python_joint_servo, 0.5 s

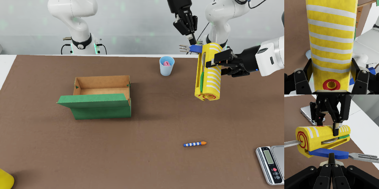R joints 4 -5 47 -109 -31 148 18, 456 136 384, 66 36 -66, 69 -63 35, 0. L joints 18 10 -25 -90 -41 82 -1, 530 209 326, -31 -68 -66, 9 -71 70, 69. Camera 1064 -33 896, -59 -1 -81, -1 100 0
right.servo_j([0.065, -0.083, 0.818, -1.895, -0.534, 2.582, 0.310])
right.gripper.move(0.000)
left.servo_j([0.313, 0.173, -0.439, -1.579, -0.707, 1.427, -0.012])
left.gripper.move(0.069)

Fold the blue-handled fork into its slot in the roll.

right.servo_j([0.061, 0.057, 0.782, -1.835, -0.286, 2.643, 0.013])
left.servo_j([0.311, 0.174, -0.441, -1.579, -0.705, 1.422, -0.012])
left.gripper.move(0.029)
